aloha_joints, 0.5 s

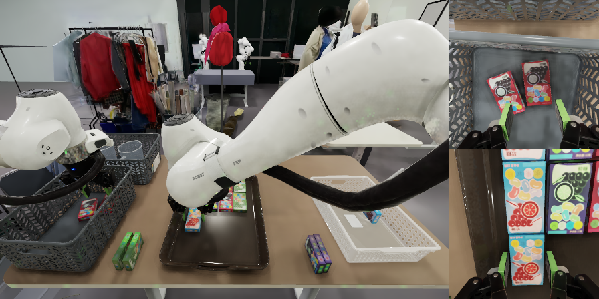R joints 33 27 21 -103 -19 131 67, 424 98 24, 8 -1 -100, -4 -100 0, 52. L joints -4 -14 5 -149 6 146 -12, 470 414 80, 17 3 -98, 14 -99 -1, 57. Camera -17 0 532, 86 0 -51, 1 -100 0
[-0.068, -0.236, 0.080, -2.596, 0.107, 2.555, -0.203, 0.67, 0.571, 0.478, 0.363, -1.791, -0.333, 2.282, 1.174, 0.61]

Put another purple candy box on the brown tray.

[-0.068, -0.236, 0.080, -2.596, 0.107, 2.555, -0.203, 0.68, 0.532, 0.339, 0.376, -1.927, -0.279, 2.290, 1.134, 0.68]
